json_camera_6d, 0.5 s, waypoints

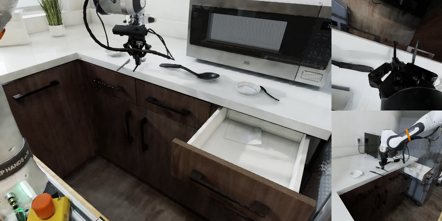R -129 -226 1021, -1 83 55, -95 -17 25, 9. Camera 398, 1 -84 -55
{"arm": {"position": [-0.129, -0.226, 1.021], "rotation": [-0.302, 0.527, -0.795, -0.953, -0.173, 0.248], "gripper": 0.009}}

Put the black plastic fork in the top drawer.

{"arm": {"position": [-0.128, -0.272, 0.987], "rotation": [-0.314, 0.511, -0.800, -0.949, -0.185, 0.254], "gripper": 0.000}}
